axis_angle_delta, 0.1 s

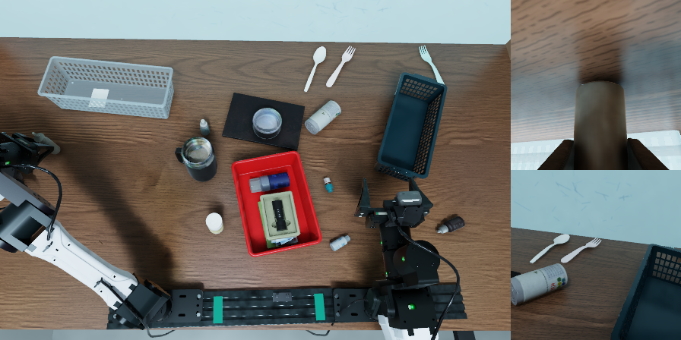R 241 -249 188, 100 -2 -4, -1 -99 11, 92. L 391 577 43, 56 -32 -76, 50 86 0, 26. Camera 4 45 891, 36 -2 -93, -1 -100 2

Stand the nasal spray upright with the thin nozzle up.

right rotation: -0.22 -0.97 -0.02 0.1
left position: -0.2 0.0 -0.9; rotation: 0.12 0.98 -0.14 1.1; gripper: 1.5
